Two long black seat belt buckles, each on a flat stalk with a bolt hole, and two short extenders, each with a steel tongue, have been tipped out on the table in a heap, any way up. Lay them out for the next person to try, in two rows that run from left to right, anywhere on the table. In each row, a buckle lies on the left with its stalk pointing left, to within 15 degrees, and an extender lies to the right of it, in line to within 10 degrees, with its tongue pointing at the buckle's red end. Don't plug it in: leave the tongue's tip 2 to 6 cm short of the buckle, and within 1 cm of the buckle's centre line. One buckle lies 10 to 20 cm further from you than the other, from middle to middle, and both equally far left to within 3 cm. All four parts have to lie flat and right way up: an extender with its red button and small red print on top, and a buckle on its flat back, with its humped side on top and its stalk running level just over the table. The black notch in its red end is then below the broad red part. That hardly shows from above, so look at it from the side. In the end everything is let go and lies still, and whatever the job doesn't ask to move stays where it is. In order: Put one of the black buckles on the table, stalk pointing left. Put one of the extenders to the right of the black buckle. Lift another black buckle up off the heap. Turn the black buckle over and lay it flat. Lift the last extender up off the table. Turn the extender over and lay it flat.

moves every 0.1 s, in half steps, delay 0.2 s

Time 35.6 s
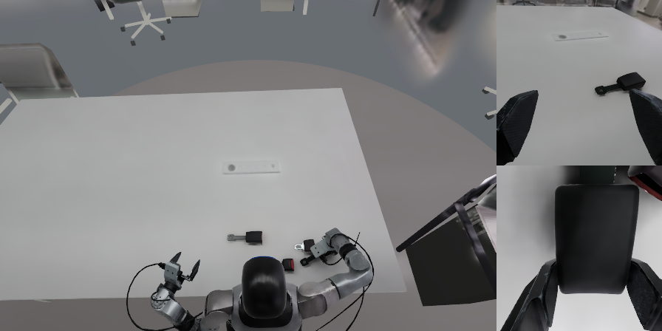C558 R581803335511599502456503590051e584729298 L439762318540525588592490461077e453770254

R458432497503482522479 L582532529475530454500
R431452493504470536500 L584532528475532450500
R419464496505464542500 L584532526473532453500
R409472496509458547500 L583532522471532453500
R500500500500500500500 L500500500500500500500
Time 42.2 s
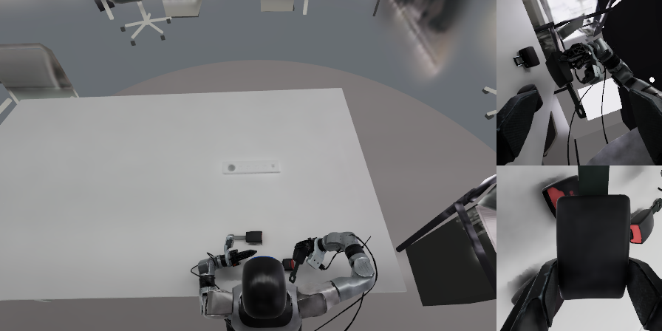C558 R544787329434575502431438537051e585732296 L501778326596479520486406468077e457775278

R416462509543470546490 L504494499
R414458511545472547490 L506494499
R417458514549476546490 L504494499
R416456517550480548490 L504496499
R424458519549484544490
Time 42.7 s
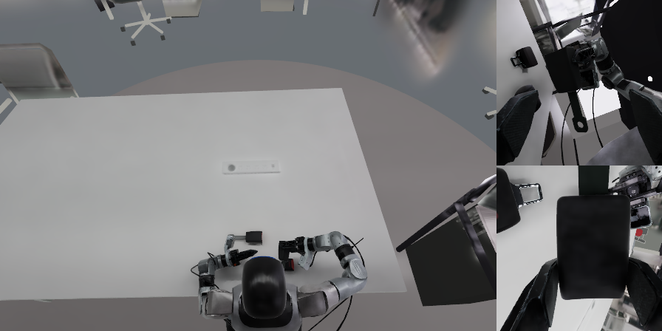C558 R527782330414551503449414504051e582740297 L501778326595477520485407467077e456775278

R426458519547486543490 Le488496501
R446464514536490533490 Le488496501
R461470511526494523490
R479476505513496513490
R486480501507498511490 L496504501
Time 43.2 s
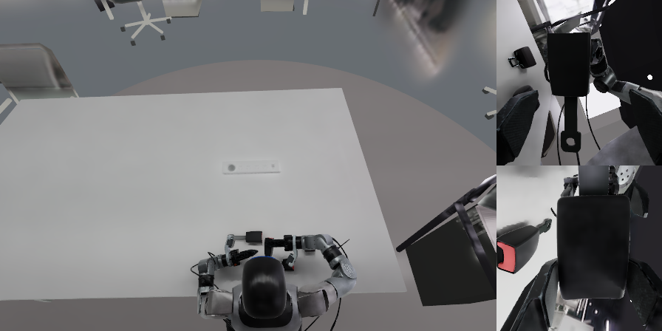C558 R511777334403522504478407470051e577750298 L502777326595477519484407466077e455775278

R492482500504498509490 L496502501
R492482500504498507490 L498502500
R491482498504498507490
R491484498502498508490
R494484499501498506490
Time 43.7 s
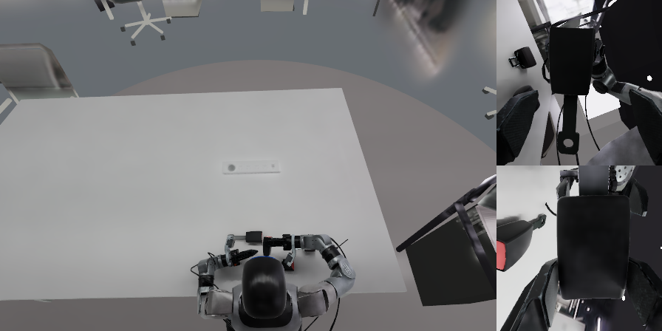C558 R510777334402520504480408466051e576751299 L502777326595477520484407467077e455775278

R496488501
R498490500
R498494500
hold
hold
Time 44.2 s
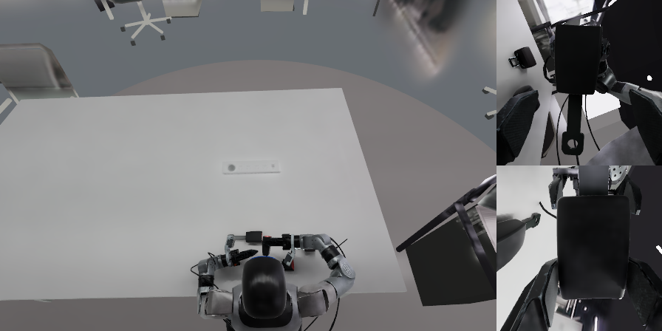C558 R509775334402517503483408465051e576751299 L502777326595477520484407467077e455775278

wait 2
L515498503
L530496504502498498500
L548490506503496495500
L559486507505496495500
L551488507
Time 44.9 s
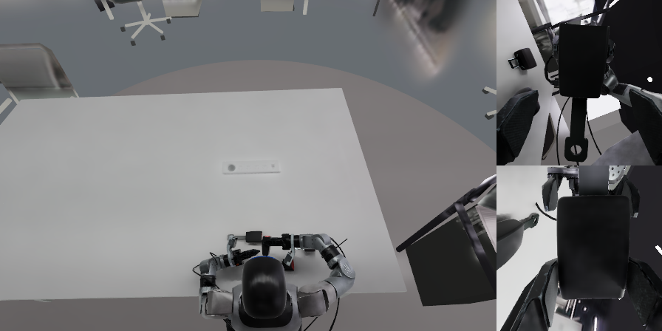C558 R509775334402517503483408465051e576751299 L505777326595476521484407467077e457775278

L536492506
L519494504
L511494502
L506496499
L506496499
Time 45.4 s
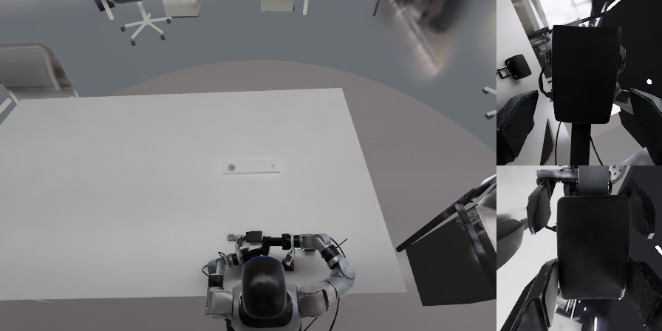C558 R509775334402517503483408465051e576751299 L512776328594474523483408465077e463777278

L506496499502502500460
L503496497500502500460
L503498497500502500465
L502498498500502500481
L502498500500502500481
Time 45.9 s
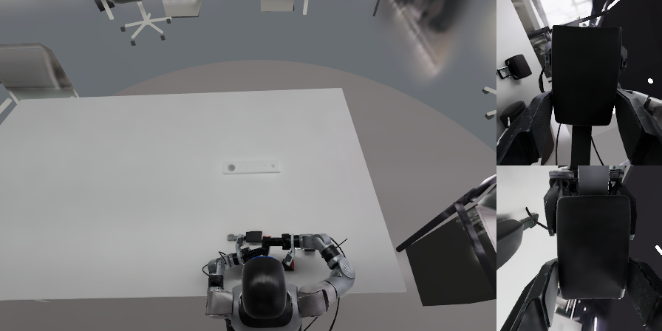C558 R509774334401517503483408465051e576751299 L513776328594475522484408465048e463777278

L502498500500500500481
hold
hold
hold
hold
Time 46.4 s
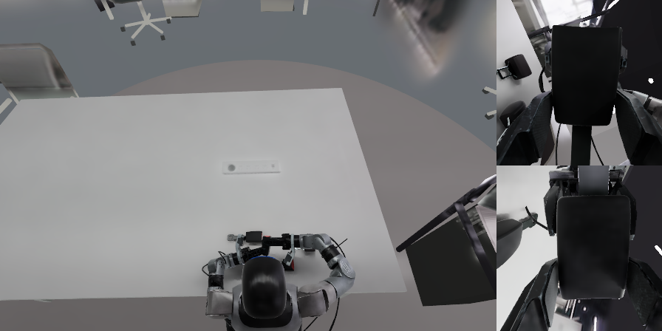C558 R509774334401517503483408465051e576750299 L513776328594475522484408465048e463777278

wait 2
R500502500500500500525
R500502500500500500525
R500502498500500500520
R501502496 L496500501
R499502496 L496500501
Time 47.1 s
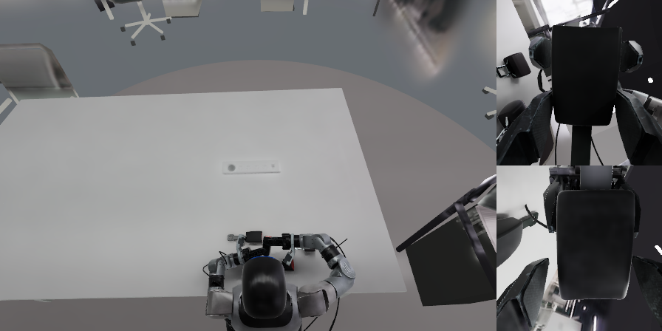C558 R509774334401517504483408465073e576750299 L513776327595475521484408465048e463777278

L497500503
hold
R512500499
R524498499
R547492500495500495500 L497500503503500505490
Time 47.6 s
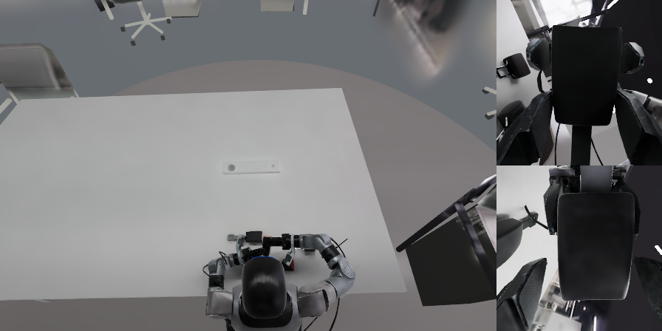C558 R509774334401517503483408465075e576750299 L513776328594475522483408465048e463777278

R564490500490502492500 L495500503508500510490
R564484502478506482500 L491502506518498525490
R557476506469510478500 L490506508525496537490
R542476505462512476500 L486508511531498548490
R536480504460514476500 L484508512534500552490
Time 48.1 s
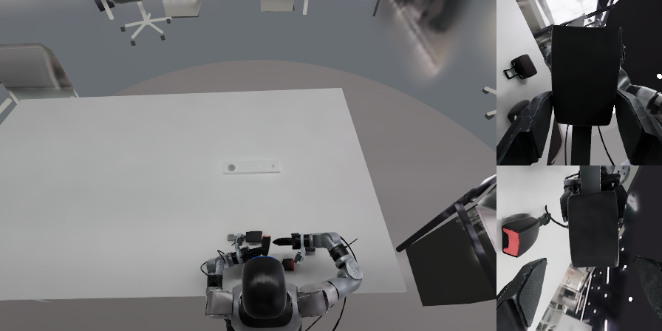C558 R520773334403525503475407473075e580744298 L512776328596482521492409459048e461776278

R529484502460514478500 L481512508537502555490
R527488500462516478500 L482514504537504555490
R527490500465516479500 L482518502537508555490
R525490503467518479500 L482518500537512553490
R525494503469520478500 L479522499537516553490
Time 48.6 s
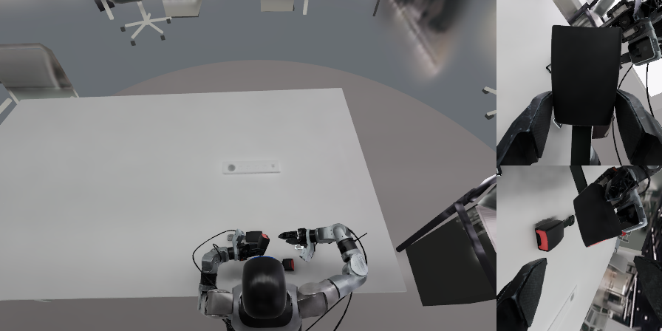C558 R527770335411545504454411500075e582735300 L508778330597515518523426437048e454774281

R527496502469522478500 L479522497535518554490
R530500506466526475500 L476526495535520554490
R530500506463530473500 L477528491534522552490
R536504506463534471500 L475532489532524552490
R538508504462538469500 L477530489532528550490
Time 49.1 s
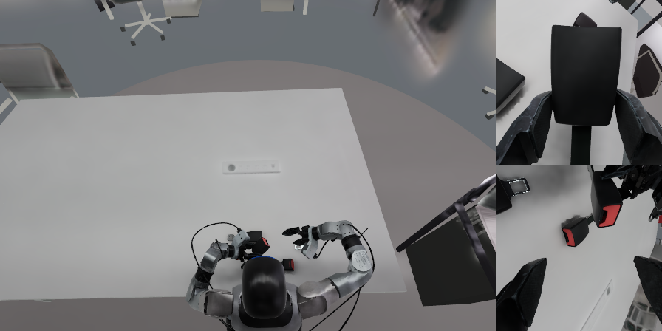C558 R533769336423563503440425526075e583726300 L504783327587548511535457417048e445768286

R540512505463542465500 L475530487532530550490
R540514505463546465500 L474534483528532551490
R540516505467546464500 L473536481525534548490
R545520508469548464500 L471540482523534546490
R545522508473548463500 L474540485519528539490
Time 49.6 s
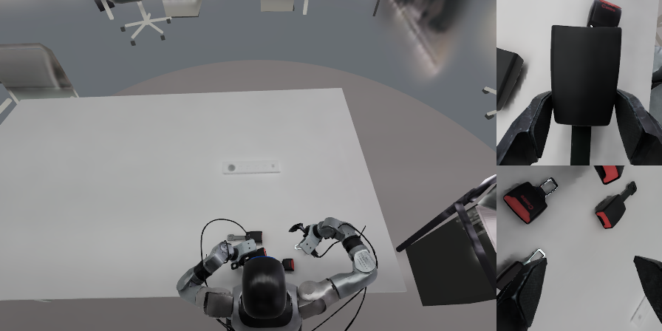C558 R541771336443582503435453560075e584719298 L500789321566575502520485403048e439760292

R543526507478550464500 L481536490517522531490
R543526507481550463500 L486532503512510518490
R543528507484548465500 L489530513510502510490
R543530509488548464500 L492528520509498504490
R543534507490546465500 L493528522511496502490
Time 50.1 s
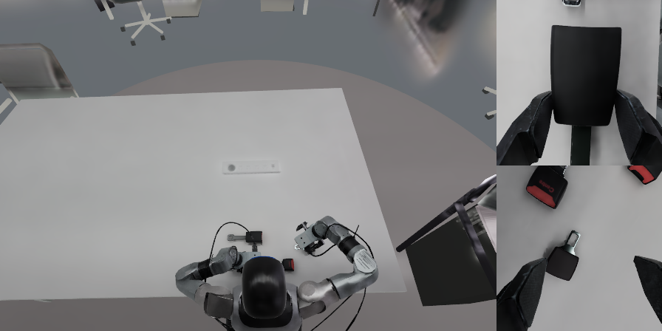C558 R548776337468595501451482585075e583717298 L497797315548588495501494400048e438756297

R543536507494546464500 L493524524511496502490
R545536510496546464500 L495522524511494502490
R543534511500544465500e489526525 L493516524511494502490
R542532513503542467500e487530525 L495510522508496500490
R533518517506532474500 L495504524508496500490
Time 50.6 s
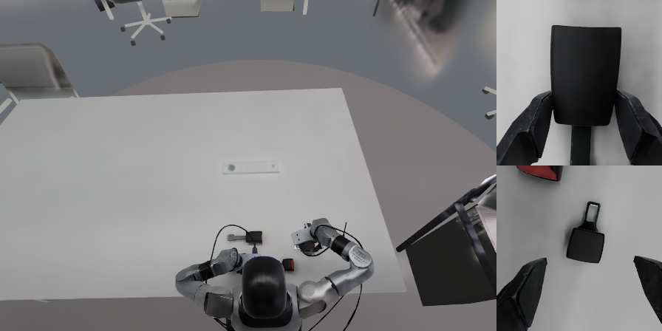C558 R555784336492600499479499598075e582719302 L496803315547588496500495400048e438757296

R522508518506522480500 L495500524509496502490
R520502514506512488500 L495498522509494502490
R513500511505504493500 L495498522509496502490
R509496512505502497500 L495498522509494502490
R508496510 L496498519508496500490
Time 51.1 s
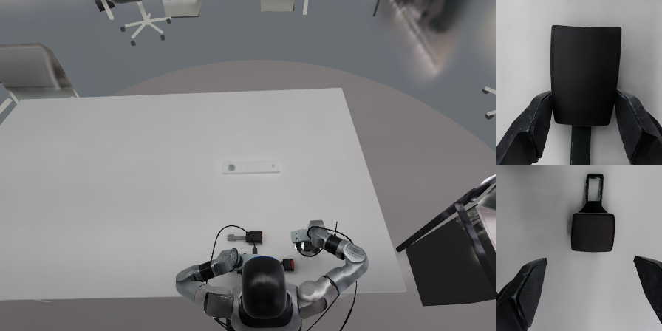C558 R559789337506600498496502600075e580723306 L496804315547588496500495400048e438757295

R507496511 L497498515506496501490
R507496511 L497498507
R506496509
R504496507
R503498505
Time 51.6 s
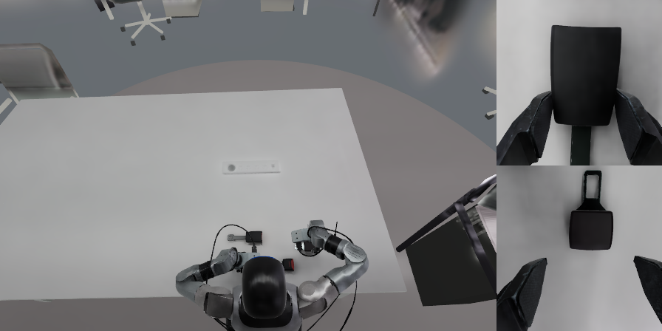C558 R560789337507600499496501600075e580723306 L496804318546589500502499400048e438757295

R503498503
hold
hold
hold
hold
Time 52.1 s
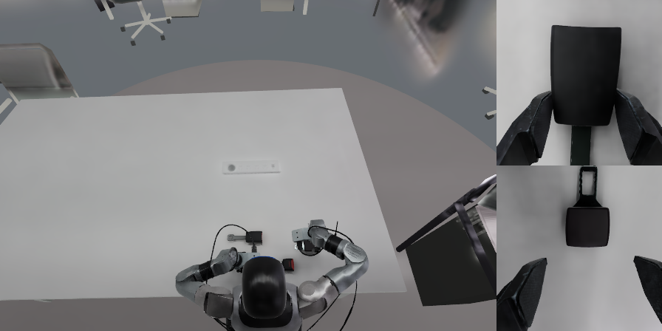C558 R560788338508600500497500600075e580723305 L496804318546589500502499400048e438757295

R502510500 L500502500
R502522500 L500506500
R503542497500500502500 L500506500500500500523
R503558495501500504500 L502504500500502500523
R505562497 L502490498500502500517
R502558502 L497480497
R502542502 L495450497
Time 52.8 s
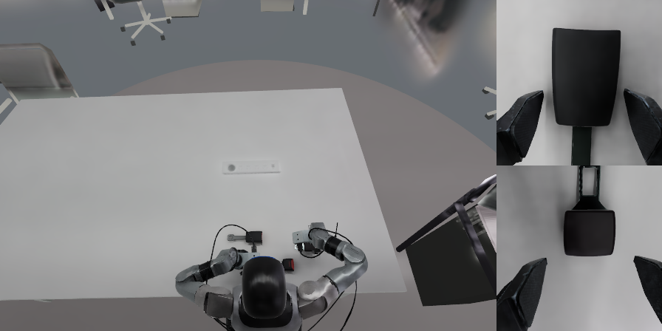C558 R561795338506600501498499600075e580726306 L496804318547588501502500400068e438757295

R502532500 L491430498
R501518496 L493432495
R499510494 L492448494
R501506494 L494472493
R501506494 L495490495
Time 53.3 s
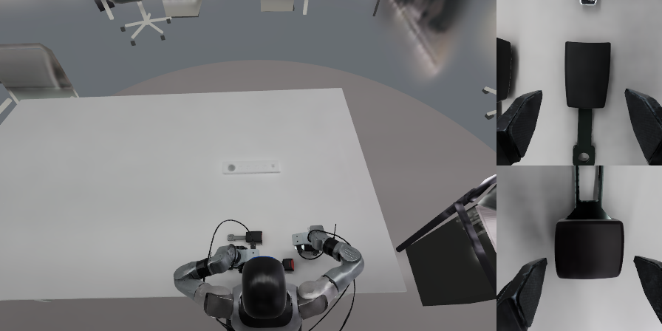C558 R562802339506600502498498600075e579731307 L495793319547588502502502400070e437754298

R499506494 L497500497
R499504494
R499504494
R499504496
hold
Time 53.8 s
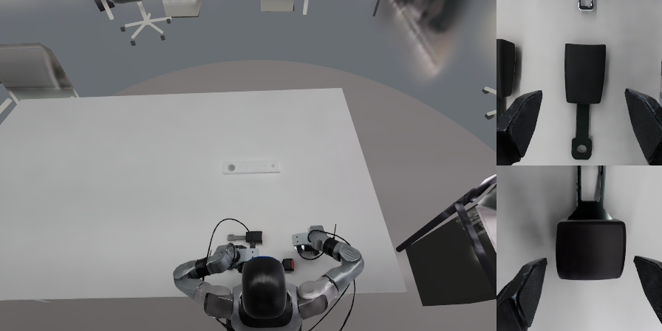C558 R562803338506600502498498600075e579731306 L494790318547588502502501400070e437752299

hold
hold
hold
hold
R500500500500500500460
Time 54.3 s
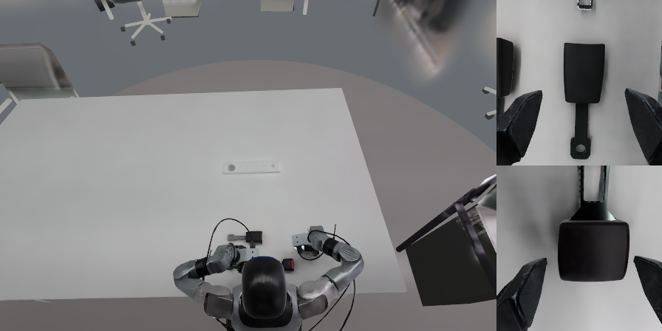C558 R562803338506600502498499600075e579731307 L494790318546589501502500400070e437752299

R500500500500500500460
R500500500498500500466
R500500500500500500477
R500500500500500500477
R500500498500500500477
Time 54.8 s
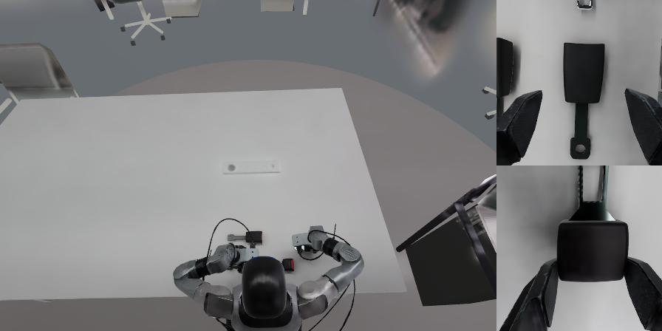C558 R562803338506600501498499600051e579731307 L494790318546589501502500400070e437752299

R500490500 L504494499495498495507
R500482500 L508486498492496490507
R500456498500498502490 L516470496483490477500
R500434500 L521458495474486467500
R486430493503488512490 L528450498466484456500
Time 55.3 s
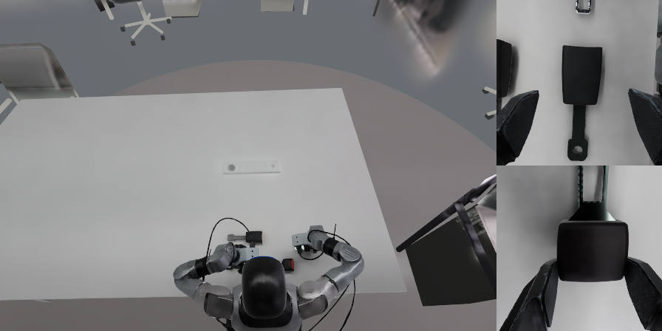C558 R562801338506600501497499600051e579730306 L495789318550587498504496400076e438753299

R477438487504480518490 L531446501461482453500
R471460480510468526490 L532450505457484452500
R463474480513462532490 L530454506455486453500e513520493
R458484479516458535490 L528464508453486453500
R455486481520454534490 L531468509450488452500
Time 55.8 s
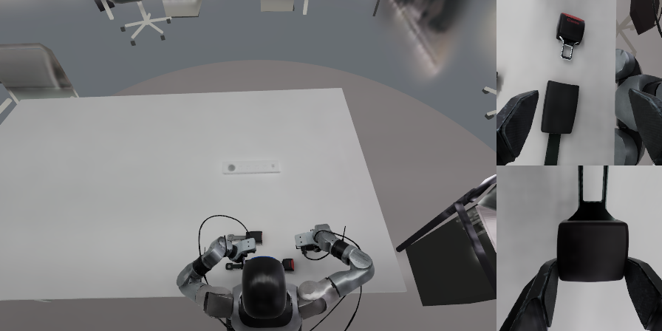C558 R561790335497600506486494599051e583722300 L502779317575564484509466406076e440759296

R455486481524454534490 L532476513451492454500
R457486483526454533490 L529482518449494454500
R457484481528454533490 L525492521450496458500
R459484481532454532490 L528496523452500458500
R465484481535456529490 L523500521459502462500
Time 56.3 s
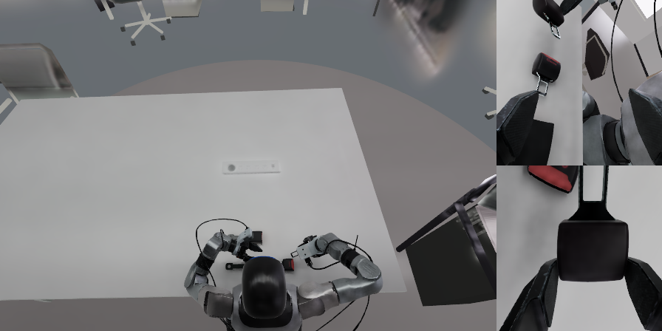C558 R552788331469594515459472587051e586719291 L508774320593527473498432426076e446764296

R463484480535456529490 L521504520462502466500
R465484481537460529490 L514506515472502477500
R467484483537462529490 L510504510482502485500
R469484482541464526490 L503502503494502493500e497488513
R468482485543466525490 Le490488510
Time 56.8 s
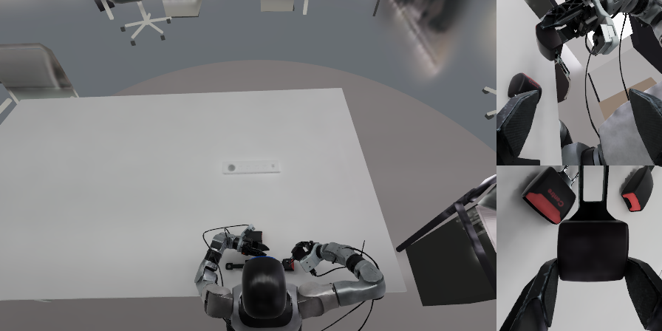C558 R544785328443578525445441559051e587718288 L513775324595495471480416449076e453767300

R466482487545468525490 L502494500
R465480489546470524490 L505492497
R463478492550472524490 L502492500
R464476494553474525490e506526490 L502494500
R464476496555478525490e506532490 L500496500
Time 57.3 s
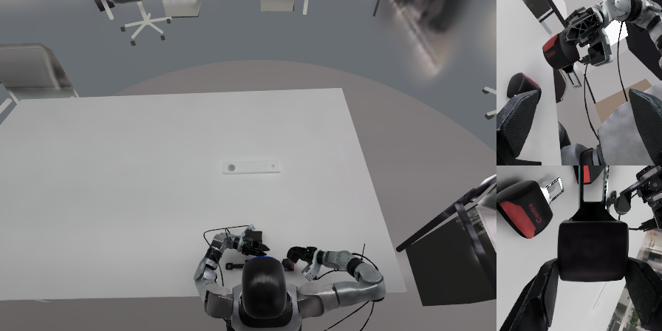C558 R538782325425559531447419526051e587719287 L513776325595493470478416451076e453765301

R463472500557480524490 Le490488508
R463464510563484523490 Le490488508
R464468504561486523490
R467472501556490522490
R472472502553492519490
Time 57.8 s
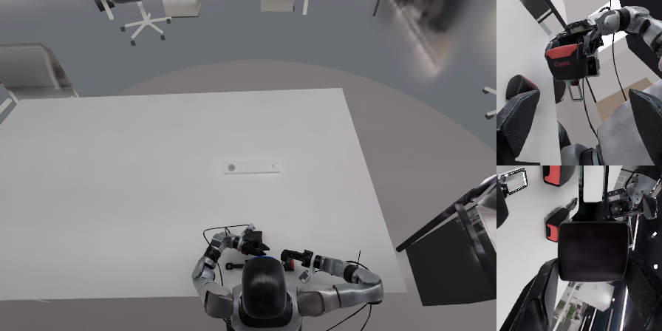C558 R530778324411528535463409479051e588727286 L513775325595493469477417450076e451764302

R482478502540494514490
R488484501529496510490
R494492499513500505490
R498494498505500503490
R500496498
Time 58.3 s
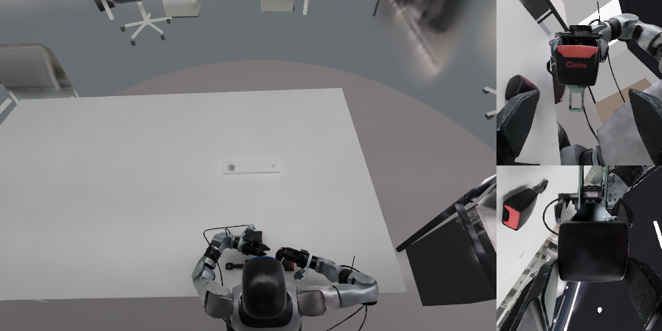C558 R525774325407507535475417450051e588734286 L513775325595492470477416450076e451764302

R500496498
R500496498
R500498498
R500498498
hold
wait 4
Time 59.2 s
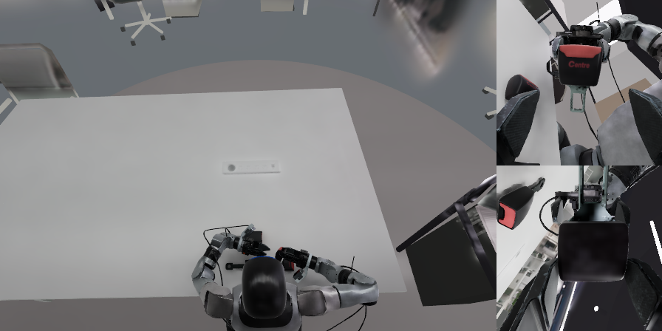C558 R524774325407506535476417449051e587735286 L513775325595493470478416450076e451764301

L510500498500500498500
L521500493497498497500
L538500485496496493500
L547498479496492491500
L549496479498494492500
L544492484501496494500
L534492488
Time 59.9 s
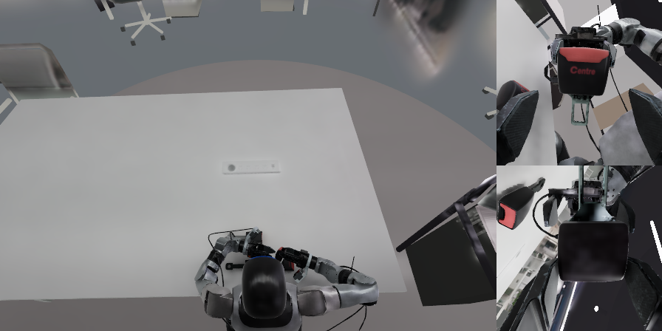C558 R525774325407506535476417449051e587735286 L520776322596489473477416452076e454767299

L526494490
L515496493
L507498494
L503498495
L503498495
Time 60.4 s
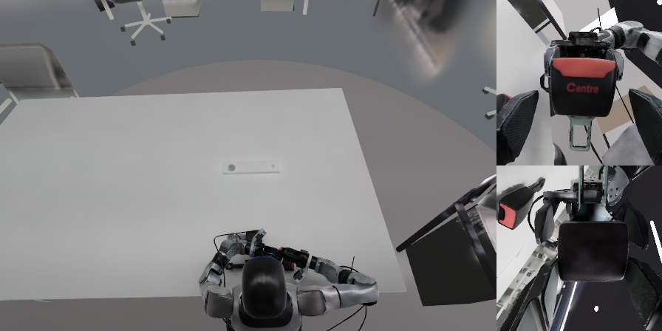C558 R525774325407506535476417449051e587735286 L526775321596488474476417450076e457769298

L503498495498502498460
L503498495498502498460
L501498496498502500465
L501498496500502500479
L501498496500502498479
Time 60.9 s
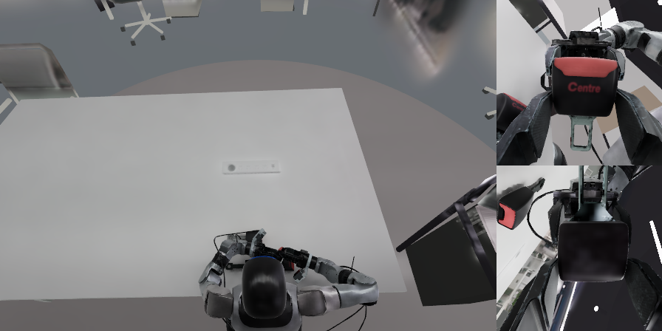C558 R525774325406506535476417449051e587735286 L526775321596488474476416450050e457769298

L502498498500500498479
hold
hold
hold
hold
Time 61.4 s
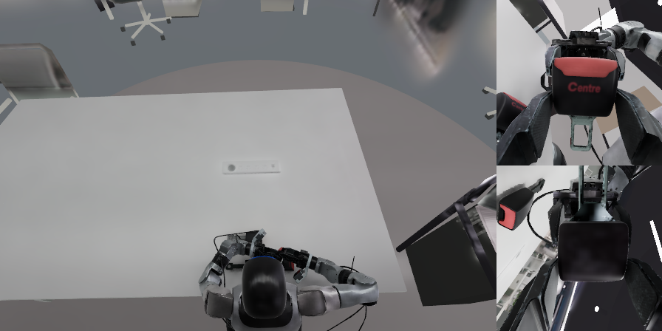C558 R525774325406506535476417449051e587735286 L526775320596488474477416451050e457769298

R500500500502500500525
R500500500502500500525
R500500500500500500519
L497504503
L497504503
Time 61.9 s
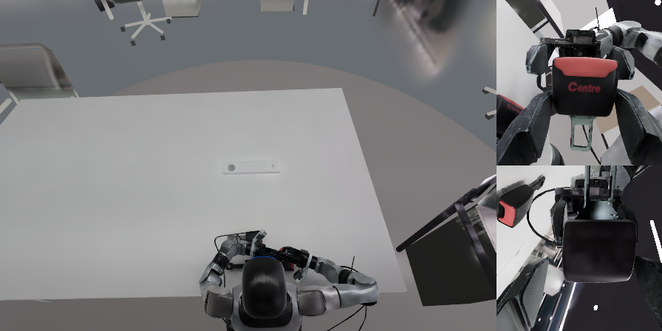C558 R525773325407505536476418449073e587735286 L526775320596487474475417451050e457769298

hold
hold
R509500494
R519498492
R545502490496504499500 L500500510505500505490
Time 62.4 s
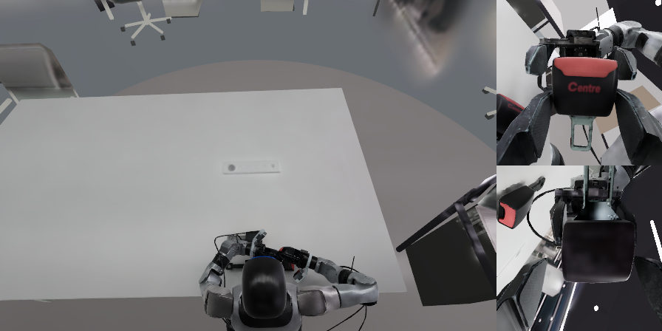C558 R525773325407506535476417449075e588734286 L526775320596487474475416451050e457769298

R566506491491508496500 L502500520508500510490
R580518502479518490500 L506502544520500524490
R580530509468524487500 L508506562530498534490
R576544510462530486500 L508510574539498545490
R569552507460534484500 L509516576542500550490
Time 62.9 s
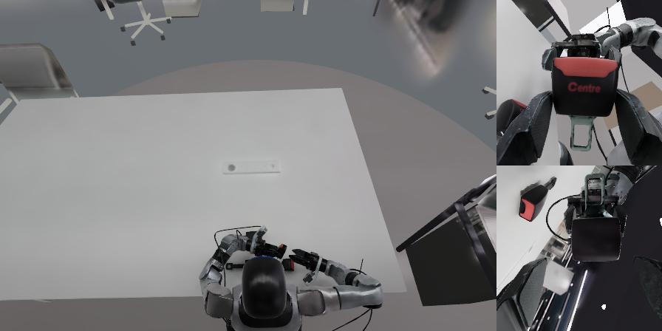C558 R536775323409512540470415456075e589729283 L527774325596496473481419444050e458766302

R552546503469528489500 L508520572542502552490
R541536501477522491500 L507526568542502552490
R524522499487514495500 L505530560542506552490
R514514499493508497500 L504530556543508554490
R510506498 L503534549543510554490
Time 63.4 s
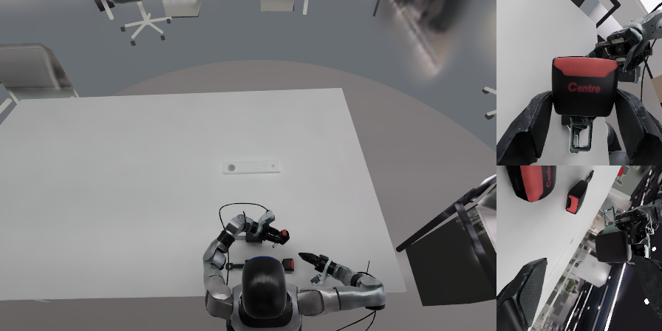C558 R547782324419528551458411481075e589726282 L529776339589537475504438421050e463754316

R508506498 L502532545542510552490
R507504496 L500538537541512554490
R508504498 L501538531541514554490
R504504499 L497542525541516556490
R504502499 L498544519539518557490
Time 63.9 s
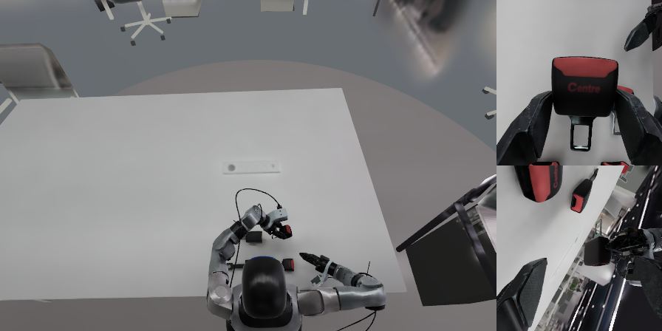C558 R547783324420530552457411484075e589726282 L532783346566573482511467406050e473744322

L493546516537516553490
L487546517534514552490
L487544517527508539490
L491540516523506528490
L489534523516500515490
